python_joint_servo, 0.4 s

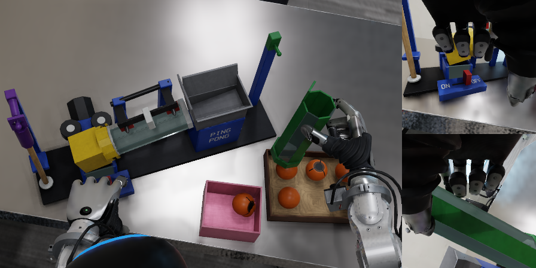R joints 19 -49 -36 -21 40 13 -7, 273 -340 204, 79 61 3, -61 79 4, 46, tips 7 -73 140, 8 -137 137, 15 -88 86, 26 -93 78, 38 -100 70. L joints -42 31 -52 -34 67 52 -46, 269 -23 79, -4 -42 -91, 96 -25 7, 63, tips -2 66 132, -2 150 131, 11 95 81, 26 99 78, 41 103 69. Camera 2 12 865, 40 -24 -89, -34 -94 9
right.servo_j([0.330, -0.855, -0.622, -0.358, 0.695, 0.220, -0.117])
right.gripper.move(0.046)
right.move_thumb(0.007, -0.073, 0.140)
right.move_index(0.008, -0.137, 0.137)
right.move_middle(0.015, -0.088, 0.086)
right.move_ring(0.026, -0.093, 0.078)
right.move_little(0.038, -0.100, 0.070)
left.servo_j([-0.739, 0.546, -0.910, -0.599, 1.166, 0.899, -0.803])
left.gripper.move(0.063)
left.move_thumb(-0.002, 0.066, 0.132)
left.move_index(-0.002, 0.150, 0.131)
left.move_middle(0.011, 0.095, 0.081)
left.move_ring(0.026, 0.099, 0.078)
left.move_little(0.041, 0.103, 0.069)

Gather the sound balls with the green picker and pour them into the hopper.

right.servo_j([0.375, -0.831, -0.647, -0.331, 0.650, 0.131, -0.042])
right.gripper.move(0.000)
left.gripper.move(0.066)
